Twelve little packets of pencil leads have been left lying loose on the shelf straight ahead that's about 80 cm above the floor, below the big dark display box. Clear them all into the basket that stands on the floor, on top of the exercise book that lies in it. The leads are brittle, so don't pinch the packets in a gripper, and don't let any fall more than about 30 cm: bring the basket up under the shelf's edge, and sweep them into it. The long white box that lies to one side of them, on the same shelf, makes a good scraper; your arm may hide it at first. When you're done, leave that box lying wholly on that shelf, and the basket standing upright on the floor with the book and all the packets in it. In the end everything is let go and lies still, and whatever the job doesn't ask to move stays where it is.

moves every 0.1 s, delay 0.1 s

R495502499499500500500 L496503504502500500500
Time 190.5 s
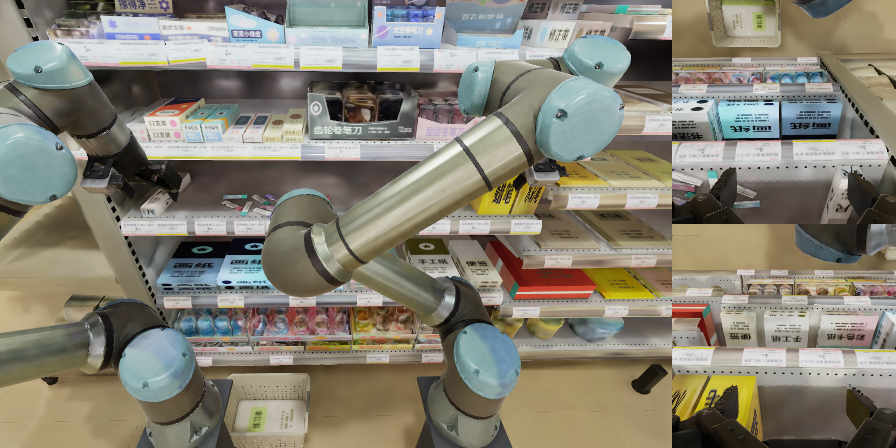C535 R587583407503587550400504499087 L403588401497589545400497498088

R489503497497501500500 L493505507504501500500
R485505496496501500500 L490507509505501500500
R485505496496501500500 L490507509505501500500
R486505497497500501500 L490507510504500500500
R486505496497501501500 L490508510504500500500
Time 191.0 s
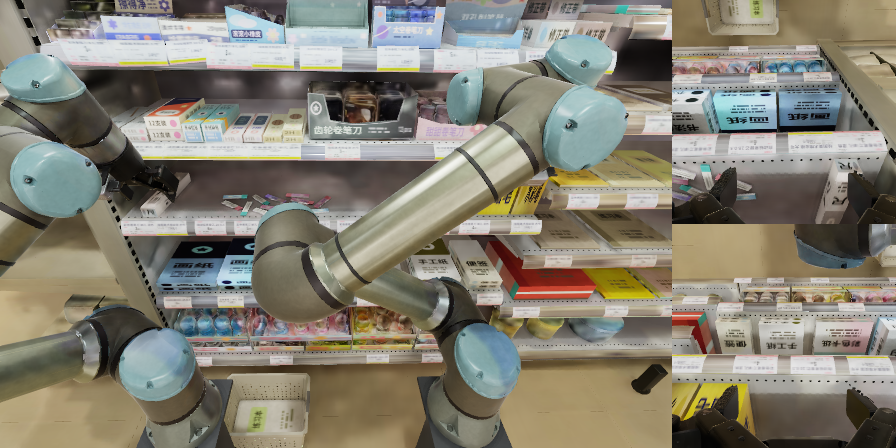C535 R581584405503589545400503500087 L399591405497586551400497499088

R486505496497501501495 L490508510504501500495
R486505496496501500495 L490508509505501500495
R486505497496500500494 L490508510505501500494
R486505497496501500500 L490508510505500499500
R486505496497501501500 L489508510505500499500
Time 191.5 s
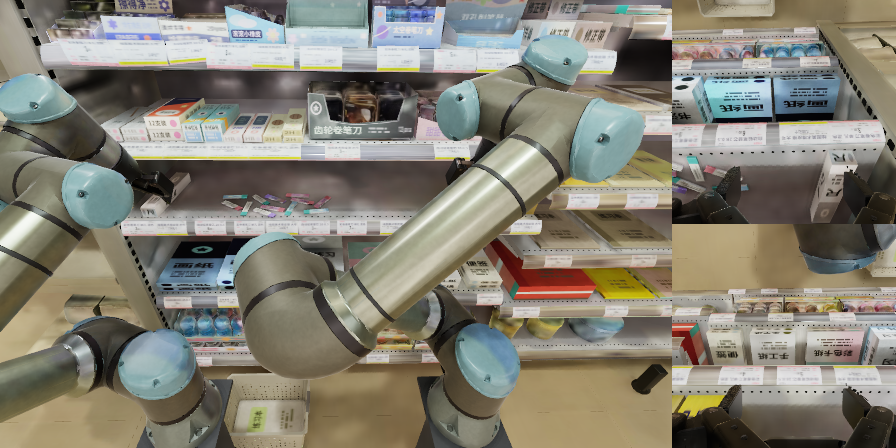C535 R574586404503591540400503501082 L394594409498582558400498500082

R486505496496501501500 L490507509504500500500
R486505496496501501500 L490507510504501500500
R486505497496501500500 L490508510504501500500
R486505497497501500500 L490509510505501500500
R486505497497500500500 L490508509505501500500
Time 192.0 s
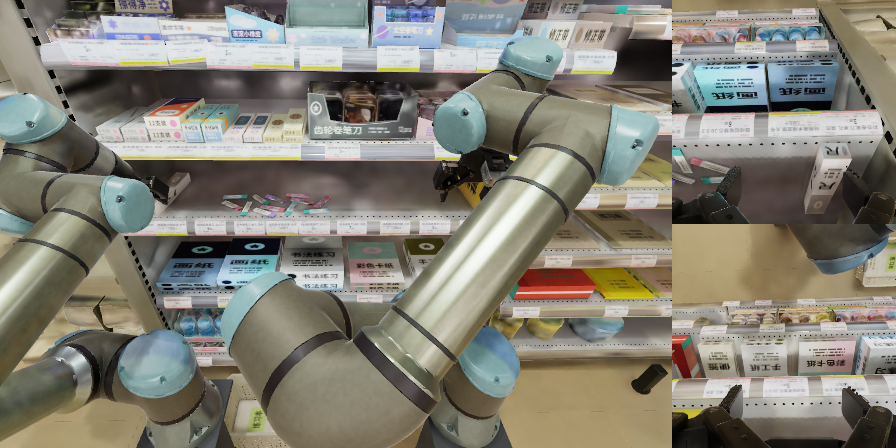C535 R568588402503594535400502502081 L390597414499577564400498501082

R486505497496500501494 L490508510505501500494
R486505497496501501494 L490508510505500499494
R486505497496501501493 L490508510504500500493
R486505496497501500500 L490508509504500500500
R486505496496500500500 L490508510504501500500
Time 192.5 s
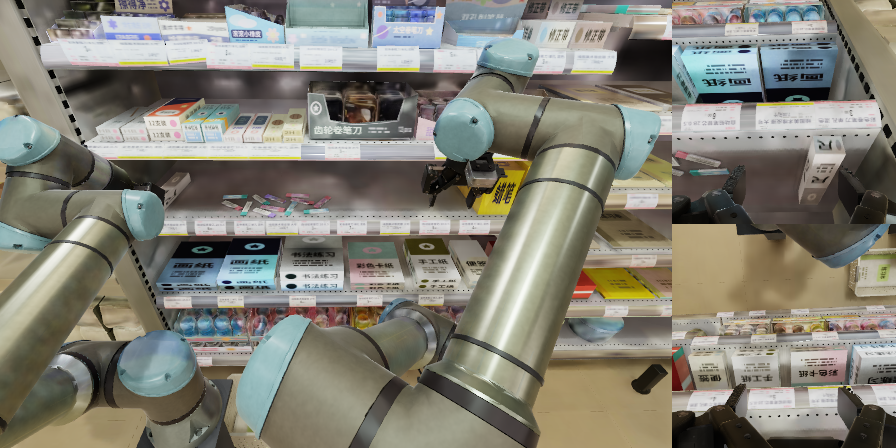C535 R561590400502595530400501503075 L385600418500572569400498501075

R486505497496501500500 L490508510505501499500
R486505497496501500500 L489508510505501499500
R486504497497501500500 L490508509505500500500
R486504497497500501500 L490508509504500500500
R487504497497501501500 L490507509504500500500
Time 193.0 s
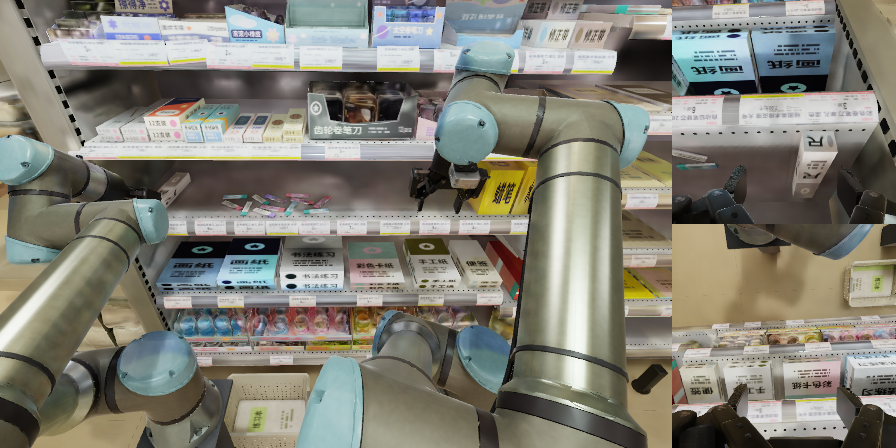C535 R554593399502597525400501504074 L381603422501566575400499502074

R492503498 L493506506
R492502498498501500495 L494505506503501500495
R492502499498500500495 L494505506503501500495
R491503498497500500495 L493506506503501500495
R492502498 L494506505502500499500
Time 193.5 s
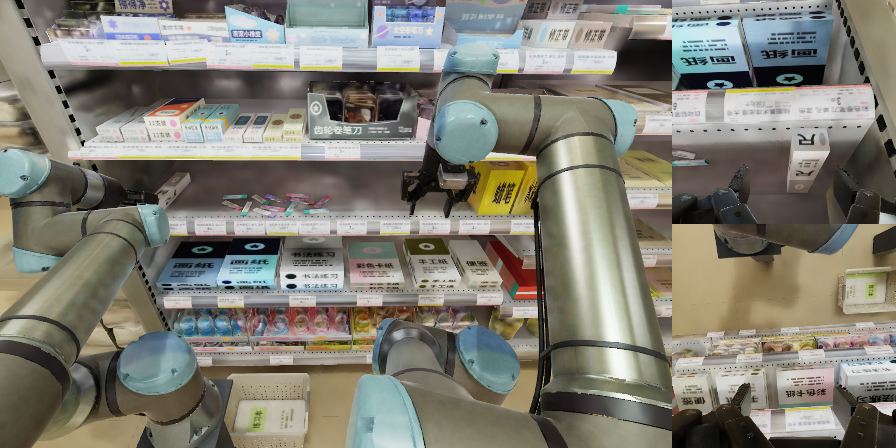C535 R550594398501598521400500505069 L378606426502562578400499503069

R492502499498500500500 L495505505502500499500
R492502499 L494505506502500499500
R494502499498501500500 L495504505502500500500
R495501499 L495504504502500500500
R495501499 L496503503
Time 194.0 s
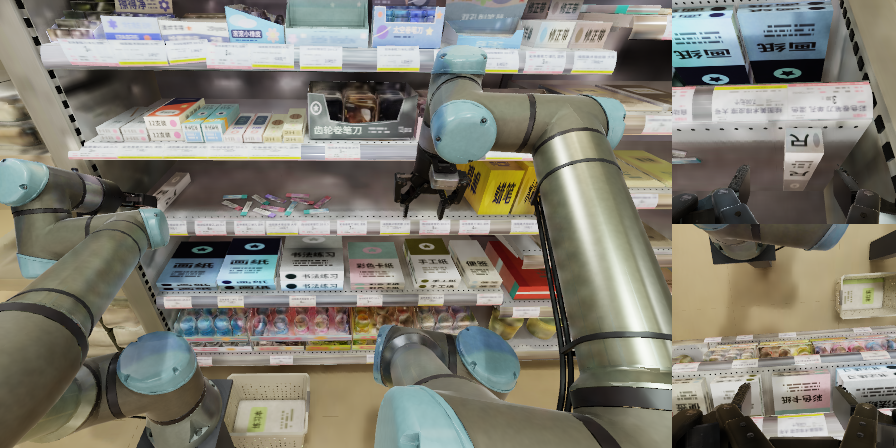C535 R547595397501598518400500506069 L376607428503559580400500503069

R495501499499500500500 L496503503502500500500
R496501499 L497503503
R496501500498500500500 L497503503
R497500500 L497503502501500500500
R497500500 L498502502
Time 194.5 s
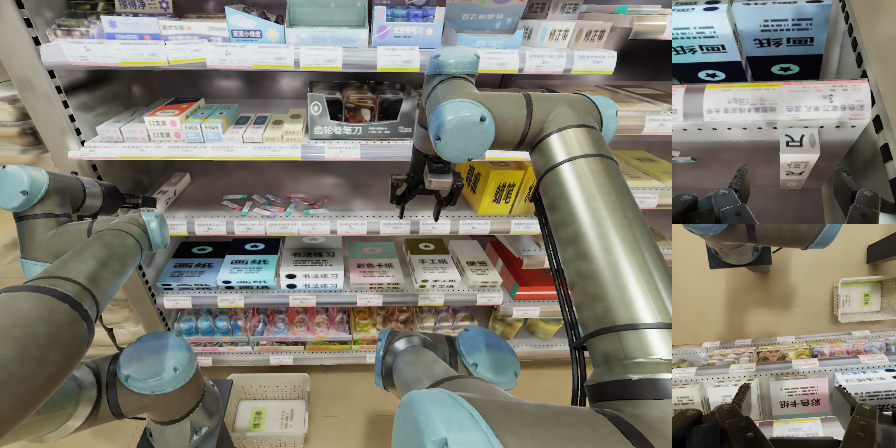C535 R545596396501599516400500506069 L374608429503558582400500503069

R498500499 L498502502
R497500499 L498502502501501500500
R498501500499500500500 L498502502
R498501500 L498502502
R498501500 L498502502
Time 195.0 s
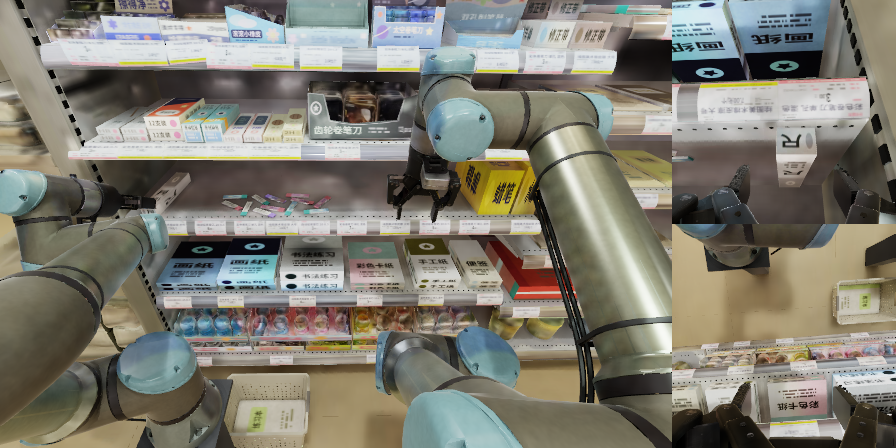C535 R544596396501599515400500506069 L373609430503556583400500504069

R497500500 L498503502501500500500
R497500500 L498501501
R498500500499500500500 L498502501
R498500500 L498502502
R498501500 L498502502501500499500
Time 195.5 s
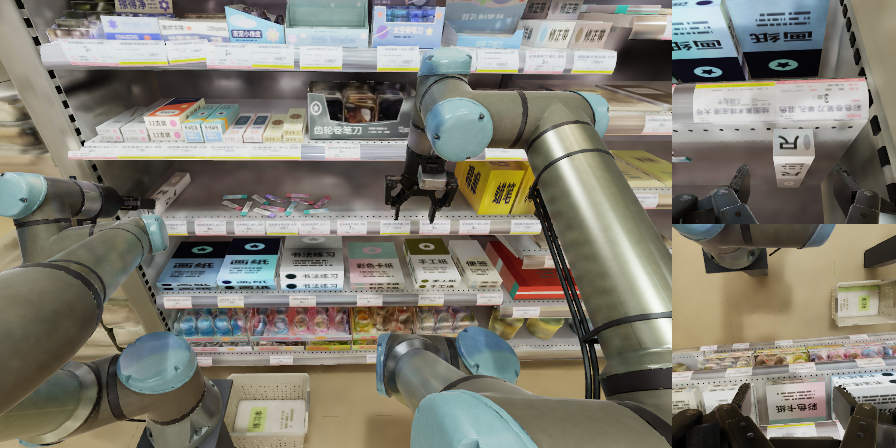C535 R542596396501599514400500506069 L373610430503555583400500504069

R498501500 L498501502
R499501500 L498501501
hold
hold
hold
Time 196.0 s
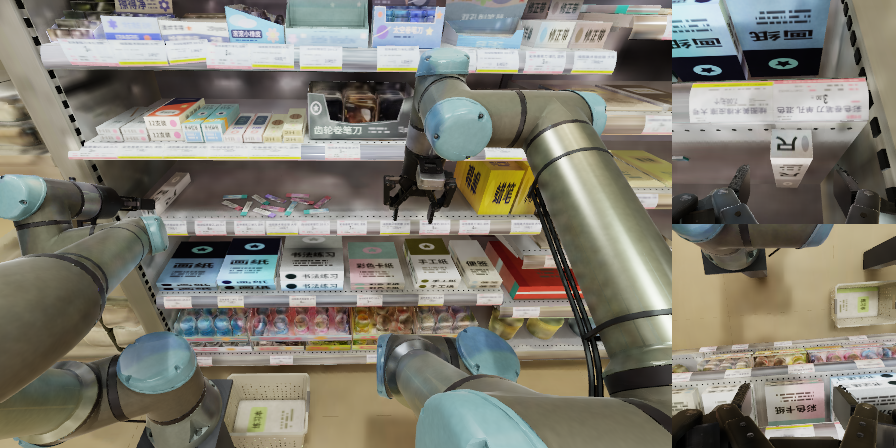C535 R542597396501599514400500506069 L372610431504555584400500504069

hold
R497504503499500501500
R487514511
R471530520499499504500
R453547523499498505500
R437562519497497506500
R424574507496497505500
R417582491495497505500
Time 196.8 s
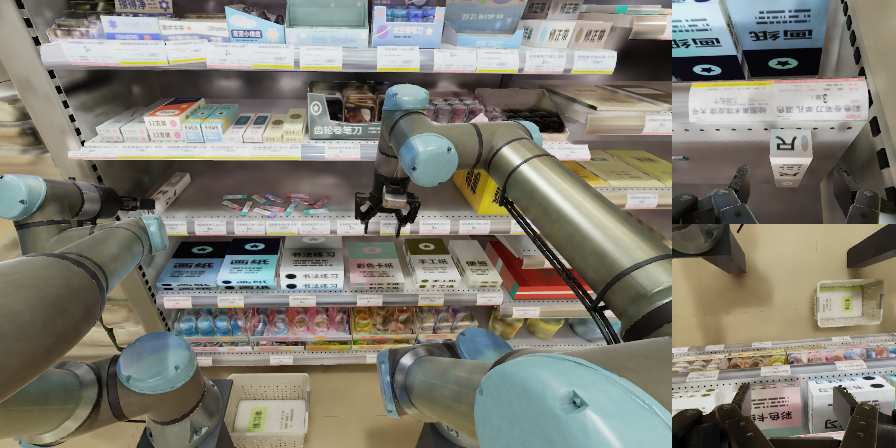C535 R520619404494599511400494503069 L372610431504555584400500504069

R417586472495497505500
R424584455494497505500
R436578444494497504500
R452566442495497502500
R467550450496498501500
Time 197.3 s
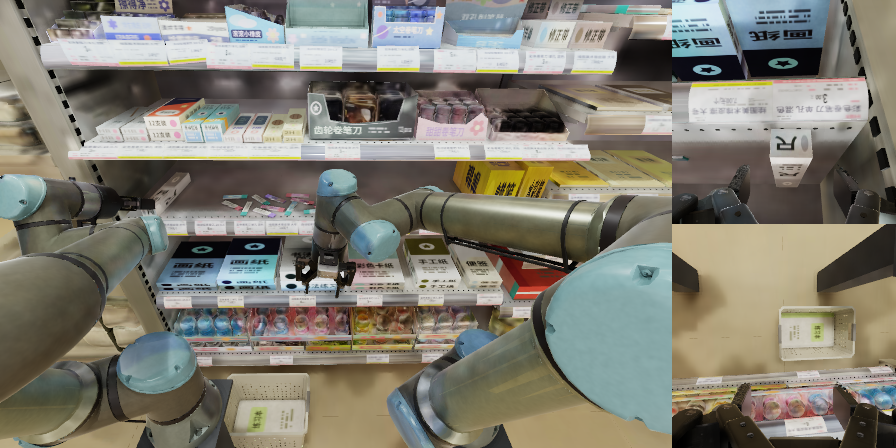C535 R488655385487599502401487499069 L372610431504555584400500504069

R482531466
R493513484
R499503496
hold
hold
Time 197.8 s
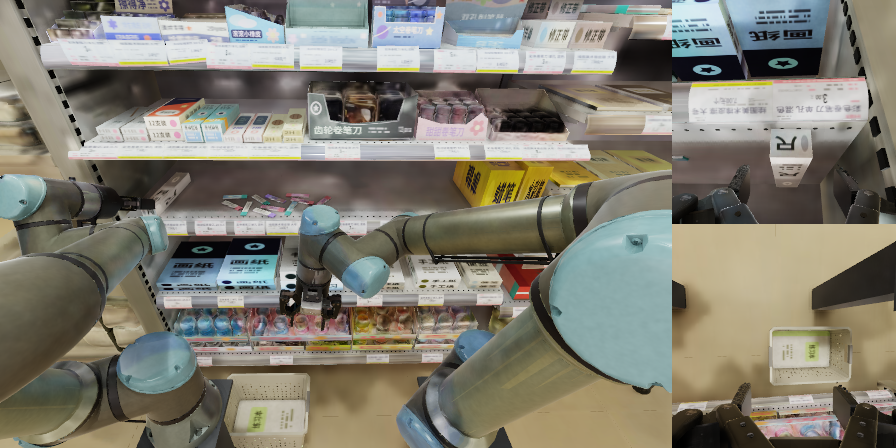C535 R483663376487599500401487498069 L372610431504555584400500504069

hold
R498501501
R495506506
R490512512
R484519519501500500500
R480526524502500500500
R477535528503500500500
R475543530503500500500
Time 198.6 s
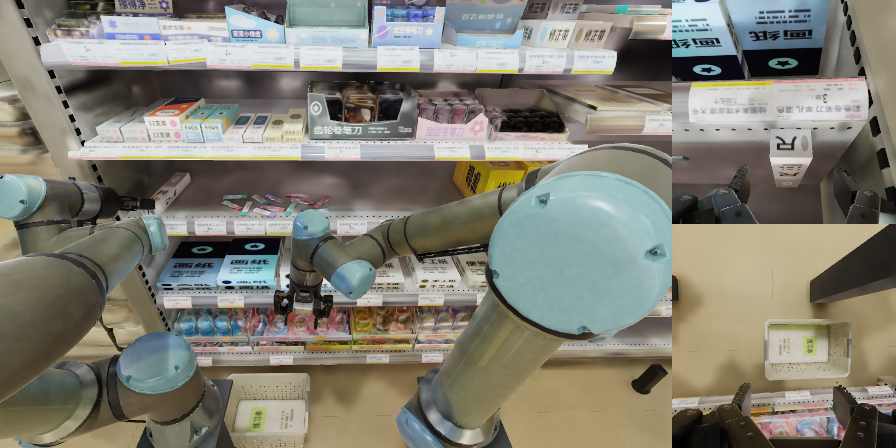C535 R476673385487599502401487498069 L372610431504555584400500504069

R474551530503500500500
R475559530503500500500
R477567528504500500500
R480574524504501500500
R484579519504501500500
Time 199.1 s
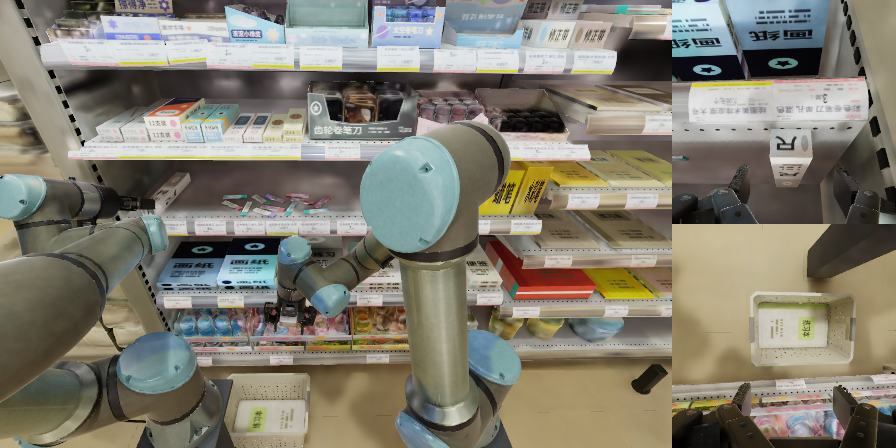C535 R466700398487599507401487498069 L372610431504555584400500504069

R489583514504501500500
R495585509504500500500
R501585502504500500500
R507584496503500500500
R512581490503500500500
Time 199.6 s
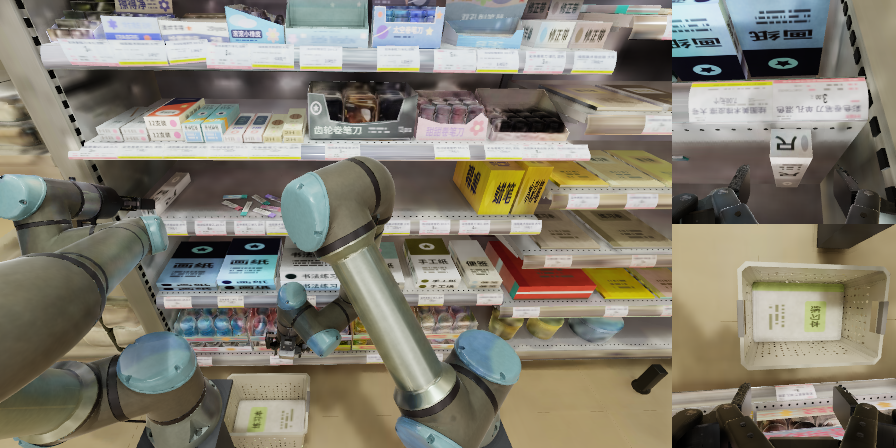C535 R464738401487598513401487498069 L372610431504555584400500504069

R516575486503501500500
R520569483504501500500
R522561481503501500500
R523553480503500500500
R521543481
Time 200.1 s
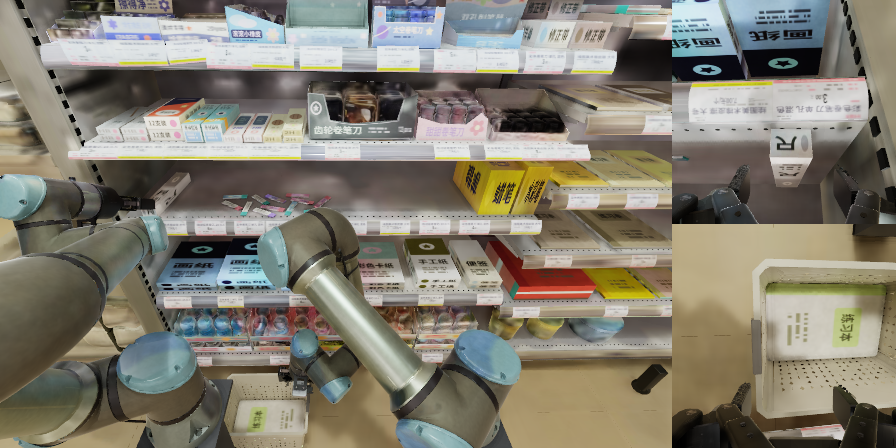C535 R473769393487597518401487498069 L372610431504555584400500504069

R519534483502500500500
R515525487
R509515492
R504506497
hold
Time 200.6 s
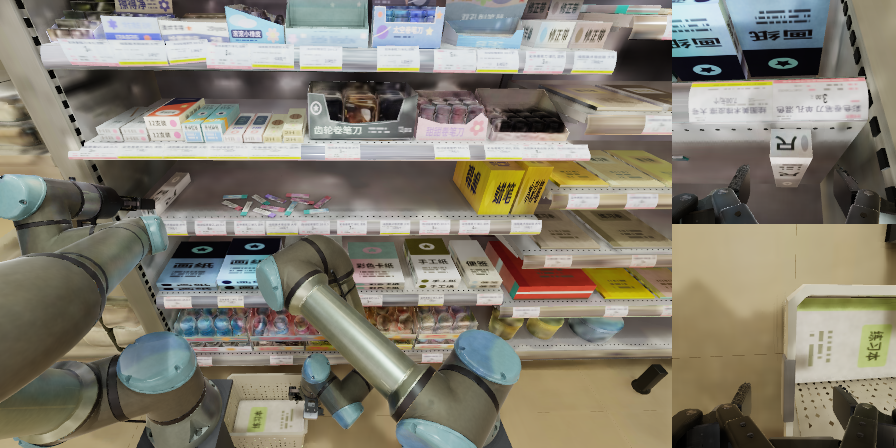C535 R479779388487597520401487498069 L372610431504555584400500504069

hold
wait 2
R499505501500500500492 L500503504
R498509502500500500492 L500506509
R497512503501500500488 L501508512500500500495
R497512503500500500495 L501508512500500500495
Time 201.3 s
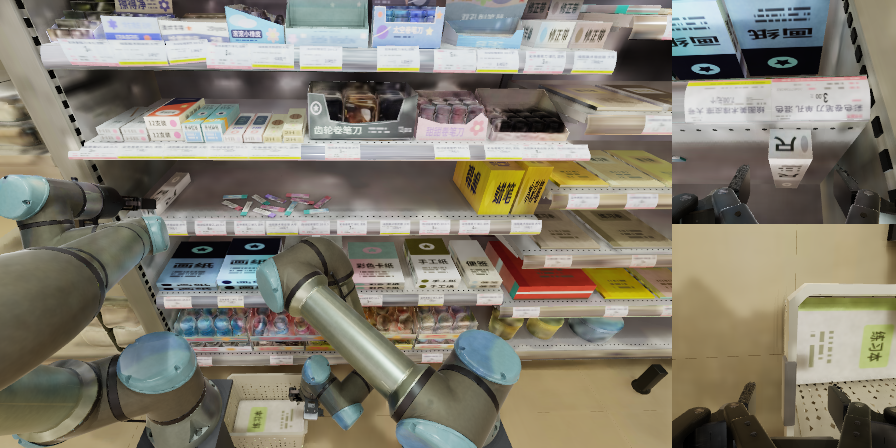C535 R478781389487597520401487498061 L372611434504554584400500504069

R497512503500500500491 L501508512500500500495
R497512503500500500495 L501508512
R498508501 L501506508
R498507501 L501505507
R498507502 L501505506
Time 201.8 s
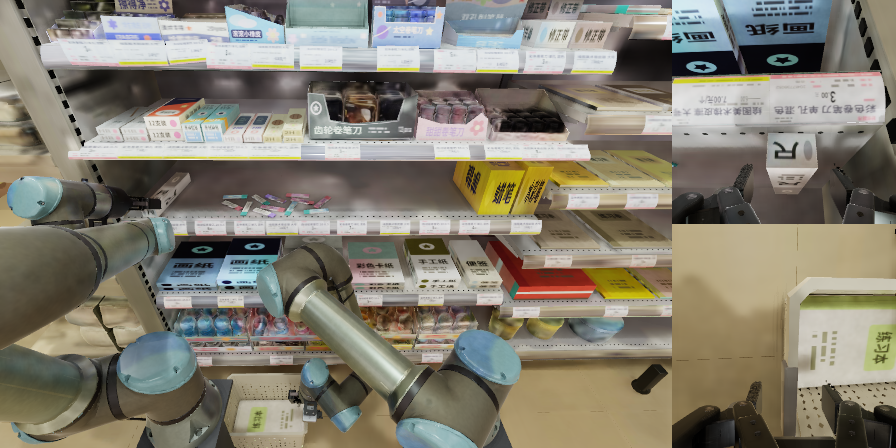C535 R477786389487597520401487498052 L372614438504554584400500504064

R498508502 L501506507
R499507502500500500491 L501505507
R499506502500500500491 L501505507
R498507502500500500492 L501504507
R498506502 L500503506
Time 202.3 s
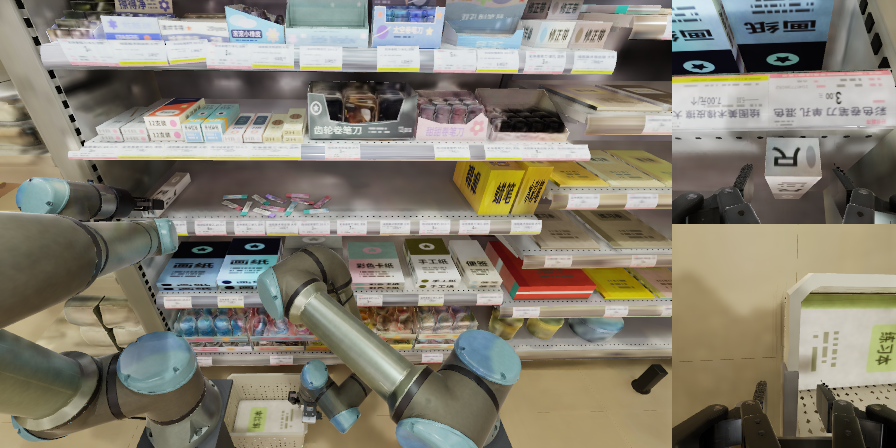C535 R477789390487597521401487498043 L372616441504555584400500504064

R498505501 L500503505
R499505501 L501503505
R499505501 L501502505
R499504501 L501502504
R499503501 L500502503
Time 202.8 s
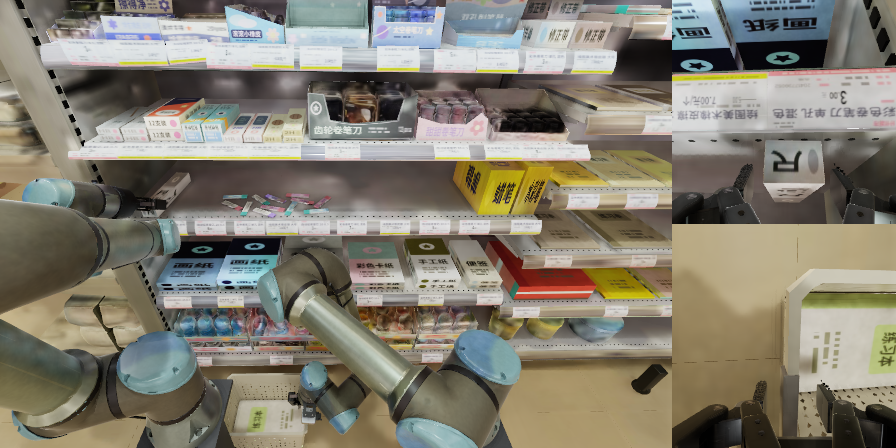C535 R476791391487597521401487498044 L372617443504555584400500504064

R499503501 L501502503
R499503501 L501502503
R499503501500500500491 L501502503
R499503501500500500491 L500502503
R499503501500500500492 L500501503
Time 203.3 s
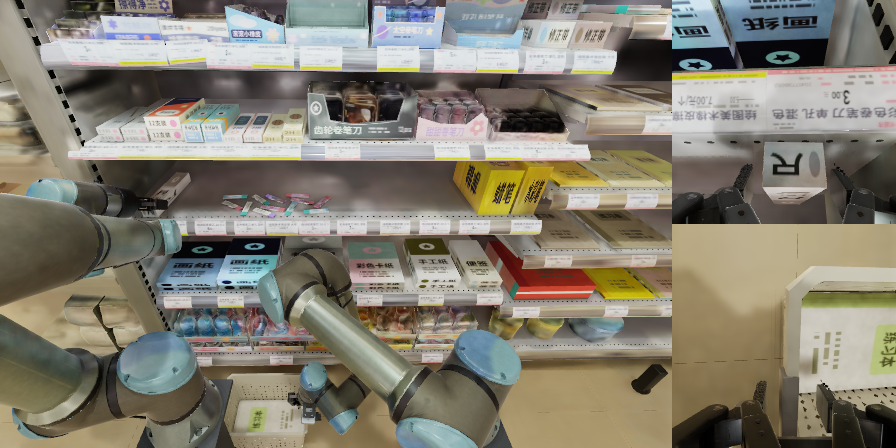C535 R476792391487597521401487498035 L372618444504555584400500504064

R499502501 L501501502
R499502501 L501501502
R499503501 L501502502
R499503501 L500502503
R499503501 L501501503
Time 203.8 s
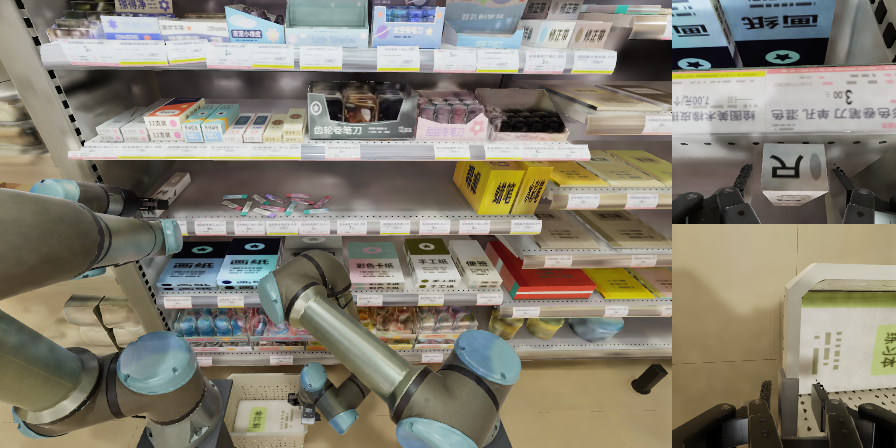C535 R476793391487597521401487498035 L372619445504555584400500504064

R499502501 L501501503
R499503501 L501501503
R500502500 L500501502
R500501500500500500465 L500500501500500501460
R500500500500500500465 L500500500500500501460
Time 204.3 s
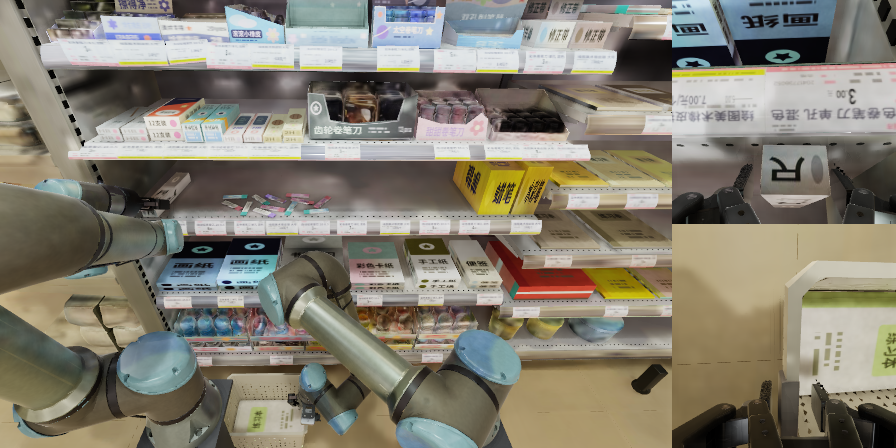C535 R476794391487597521401487498034 L372619446504555584400500504064

R500500500500500500466 L501500500500500500460
R500500500500500500481 L501501500500500500460
L501501500500500500463
L500501500500500500463
L500501500500500500463
